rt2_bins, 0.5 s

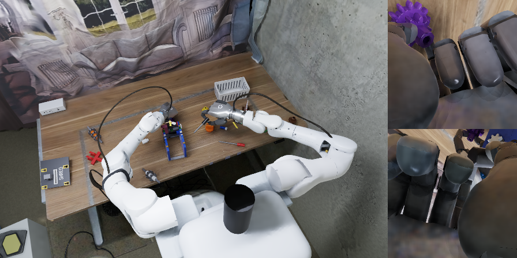R 493 -152 178, 34 28 -90, -86 -30 -42, 15, tips -45 -153 229, -44 -177 229, -8 -128 156, 13 -124 144, 20 -139 139. L 668 -2 30, 31 17 -93, 75 -64 13, 12, tips -47 161 221, -50 184 223, -16 144 139, 0 148 130, 17 150 127. Camera -195 170 1238, 52 -19 -83, -34 -94 0

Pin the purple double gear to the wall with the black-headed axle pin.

0 128 128 128 128 128 128 255 128 128 128 128 128 128 128 128 128 128 128 128 128 128 128 127 130 147 128 128 128 255 128 128 128 128 128 128 128 128 128 128 128 128 128 128 128
